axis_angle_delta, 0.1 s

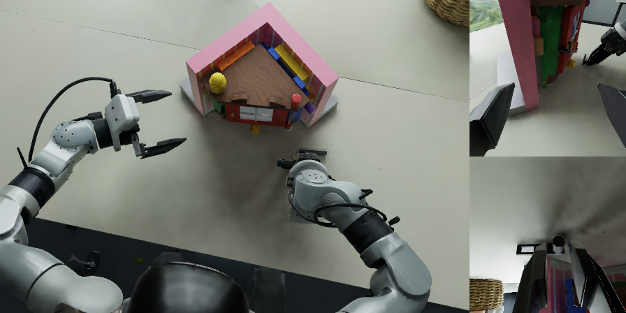R 334 -113 16, 50 6 -86, -11 99 1, 19. L 334 128 121, 49 -85 -19, -87 -50 0, 82. Camera 77 -32 936, 25 5 -97, 20 -98 0

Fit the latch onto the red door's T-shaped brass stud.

right position: 0.1 0.0 -0.3; rotation: 0.54 0.18 0.82 0.5; gripper: 2.0
left position: 0.0 0.0 0.0; rotation: -0.32 -0.94 0.12 0.1; gripper: 8.3
